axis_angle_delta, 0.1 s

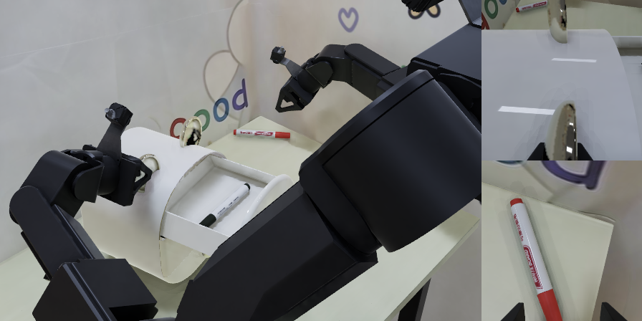R 608 -383 97, 61 12 -78, 30 -95 9, 44. L 468 142 241, 17 -85 -50, -98 -20 0, 17. Camera -187 604 814, 56 -59 -57, -73 -69 0

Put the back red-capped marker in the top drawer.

right position: 0.1 1.2 -0.5; rotation: 0.68 0.53 0.51 1.2; gripper: 4.4
left gripper: 0.6
